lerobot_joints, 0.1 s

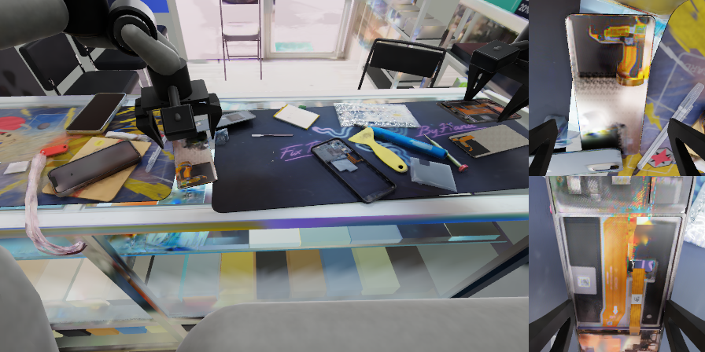R joints -66 71 -47 -83 7 -19 -94, 491 -365 88, -6 16 -99, 94 34 0, 68. L joints -74 63 -62 -101 -8 -46 -83, 450 197 53, -1 0 -100, -28 96 0, 88. Torso joints 680. Base. Camera 65 62 356, 68 -1 -73, -2 -100 0
{"right_j1.pos": -65.9, "right_j2.pos": 71.4, "right_j3.pos": -47.3, "right_j4.pos": -83.0, "right_j5.pos": 7.1, "right_j6.pos": -19.5, "right_j7.pos": -93.8, "right_grip.pos": 76, "left_j1.pos": -74.4, "left_j2.pos": 63.0, "left_j3.pos": -61.6, "left_j4.pos": -100.7, "left_j5.pos": -8.3, "left_j6.pos": -46.0, "left_j7.pos": -82.6, "left_grip.pos": 98, "t1.pos": 680.0, "forward.pos": 0.0, "left.pos": 0.0, "turn_left.pos": 0.0}

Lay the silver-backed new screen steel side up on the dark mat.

{"right_j1.pos": -65.8, "right_j2.pos": 71.1, "right_j3.pos": -47.2, "right_j4.pos": -82.6, "right_j5.pos": 7.1, "right_j6.pos": -19.6, "right_j7.pos": -94.1, "right_grip.pos": 69, "left_j1.pos": -74.4, "left_j2.pos": 62.9, "left_j3.pos": -61.6, "left_j4.pos": -100.7, "left_j5.pos": -8.8, "left_j6.pos": -46.0, "left_j7.pos": -82.3, "left_grip.pos": 94, "t1.pos": 680.0, "forward.pos": 0.0, "left.pos": 0.0, "turn_left.pos": 0.0}
